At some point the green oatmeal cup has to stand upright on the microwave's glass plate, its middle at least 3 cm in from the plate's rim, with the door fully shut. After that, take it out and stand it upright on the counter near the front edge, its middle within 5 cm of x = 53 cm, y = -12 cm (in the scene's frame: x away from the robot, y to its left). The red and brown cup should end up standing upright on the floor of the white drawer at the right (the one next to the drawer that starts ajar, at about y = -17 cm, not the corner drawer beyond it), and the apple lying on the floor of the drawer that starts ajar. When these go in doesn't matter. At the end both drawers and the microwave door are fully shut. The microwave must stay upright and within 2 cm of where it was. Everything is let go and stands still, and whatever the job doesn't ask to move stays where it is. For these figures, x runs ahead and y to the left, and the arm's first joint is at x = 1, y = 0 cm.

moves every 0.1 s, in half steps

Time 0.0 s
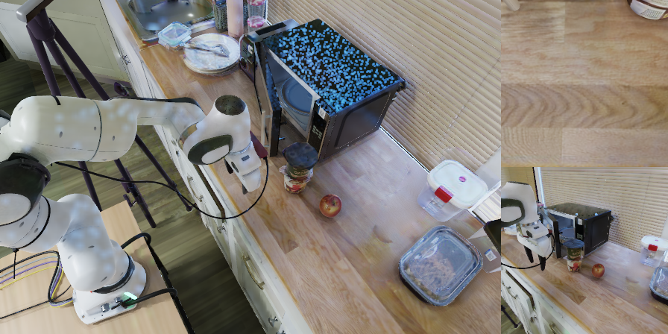C555 R493721390501600504552503415084e399608327

R486506513497488499500e498500501
R447520543491456497500e495500504
R396536579480420492500e492500507
R356548597475392487500e486500509
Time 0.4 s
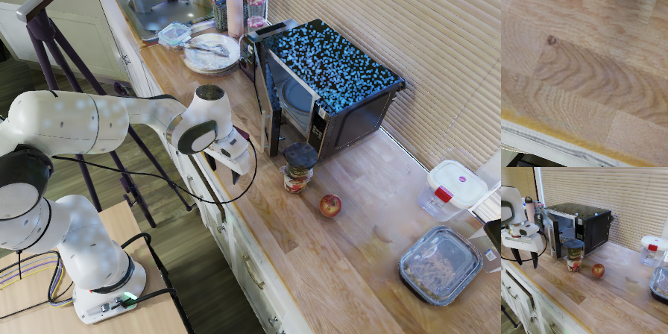C555 R477727401505600495585493447084e398608328

R335552587472378486500e483502506
R334550564471376489500e480502503
R350544542473386488500e480502498
R382534525480410490500e484502495
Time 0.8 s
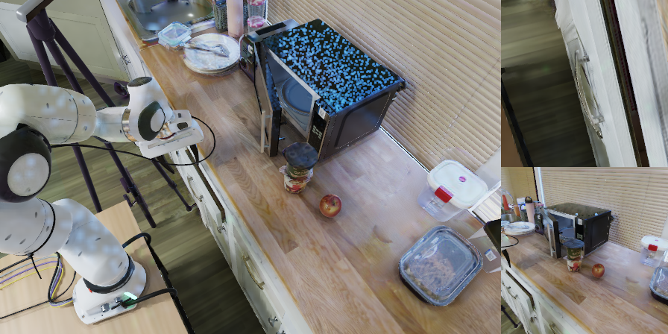C555 R443737414522596486592484534084e395608329

R432520510489446493500e490500495
R482504502497480497500e496500495
R506498500
R506498498
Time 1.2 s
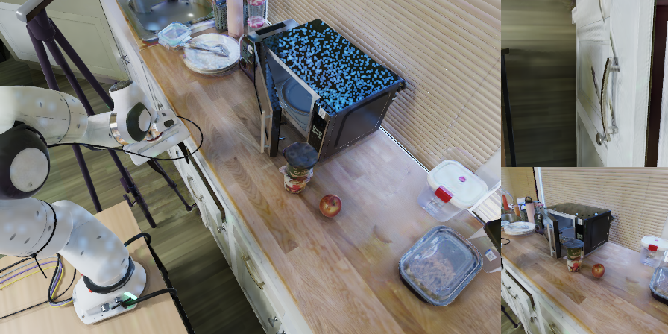C555 R437738415527596487585483549084e394608328

R500500500
hold
R497528503504502486494
R492556507507504470494
R485580507507504464488
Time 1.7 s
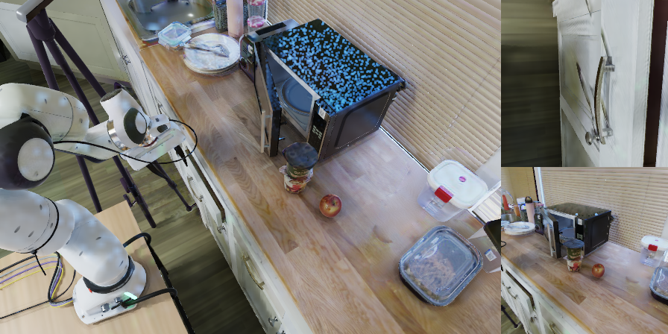C555 R436746415539591489583470547076e396609334

R489574510507504466488
R498566513511504465488
R494568513513504464488
R497568509515502463488
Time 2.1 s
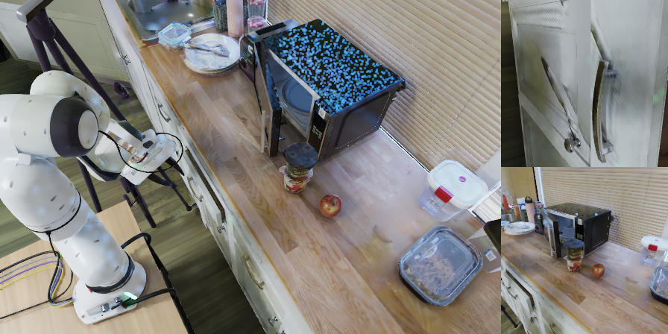C555 R434760416560579494574447542057e408612352

R500568513518500465488
R506562511523498467488
R507558508525496466488
R515556508521494470488
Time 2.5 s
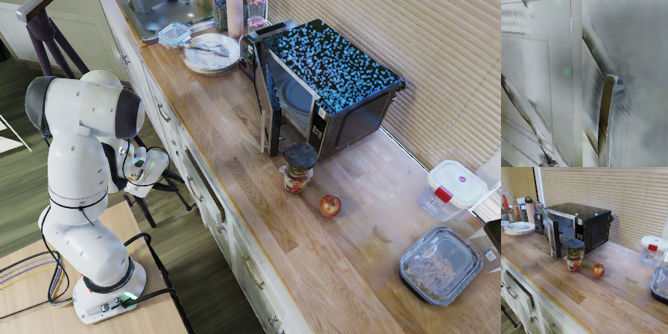C555 R435773417578562506557425534038e420623373

R515552508519496475488
R515538508514498485491
R522522508506498494500
R523512507
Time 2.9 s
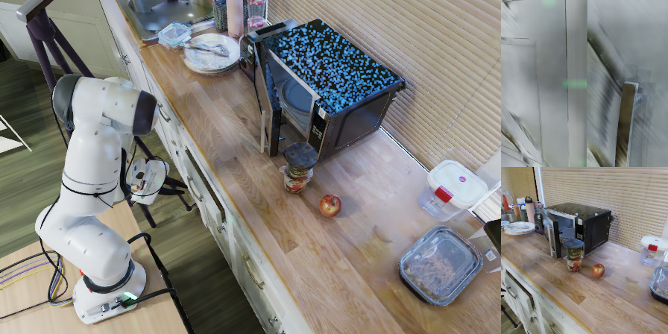C555 R439780418583554512549417529027e423634384

R525512506
R516514505
R512512504
R511508502
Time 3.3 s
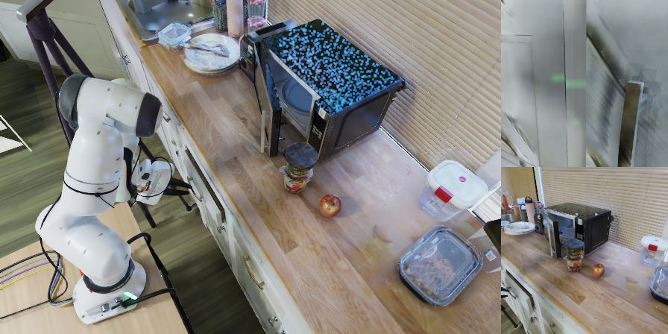C555 R442782419583554512549418529027e425635385

R513508502
R514510504
R514510504
R508506504500500500494
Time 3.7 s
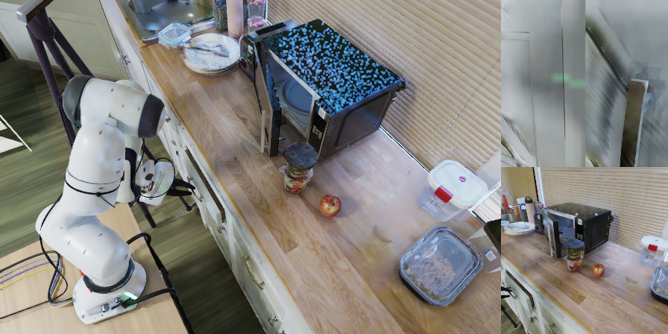C555 R445784419583554512549418529026e426636385

R501502502500500500494
R498502501500500500488
R500500500500500500488
R501500502500502500491
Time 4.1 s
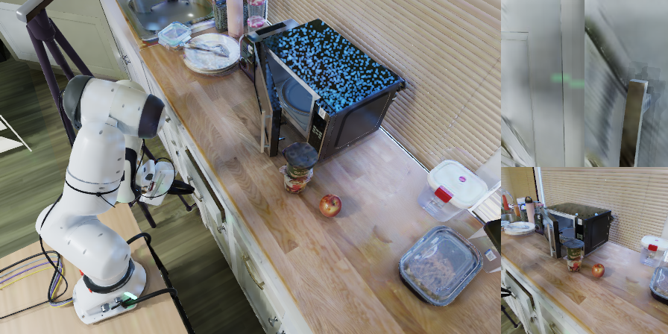C555 R445784419584553513549417529012e426636385

R500502500500502500493
R500502500500500500495
R500502500500500500495
R500502500500500500504
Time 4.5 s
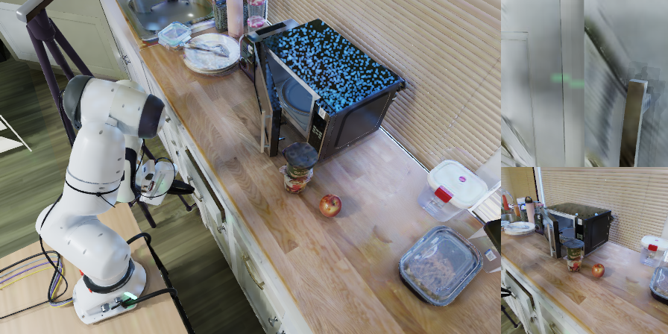C555 R445784419584554512549417528012e426636386

hold
hold
hold
R490502495500500500490
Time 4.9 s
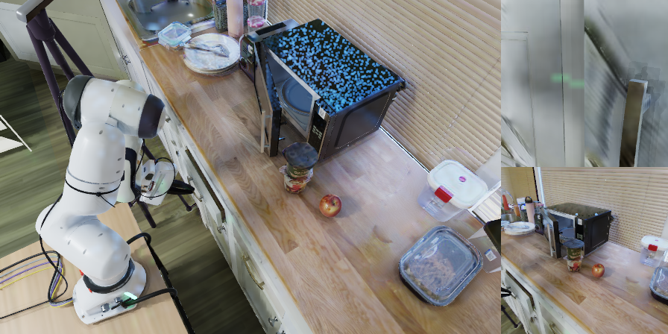C555 R445784419584553512549417528012e426636386

R482500489
R468500481
R461500477
R468500481
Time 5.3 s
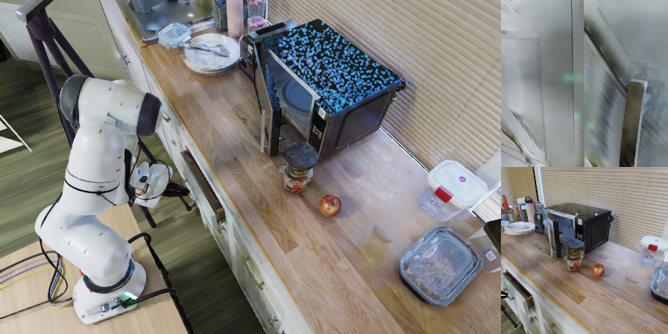C555 R440784416584553512549417528012e424636387

R479500488
R492500494500500500516
R495500497500500500516
R497500499500500500511
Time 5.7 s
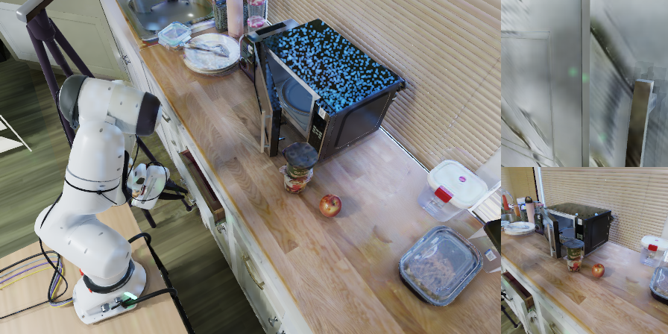C555 R437784415583554512549418528026e424637387

R503494501
R502494499
R502494499
R479468501497498509511
R455442505496494518511
